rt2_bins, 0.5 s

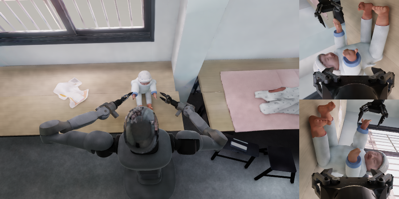R 511 -117 136, 56 83 3, -10 3 99, 101. L 484 138 203, 70 -62 -35, 5 54 -84, 101. Camera -182 -37 1406, 46 1 -89, -2 -100 -2

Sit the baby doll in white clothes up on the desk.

0 123 120 128 128 128 128 1 121 135 132 128 128 128 0
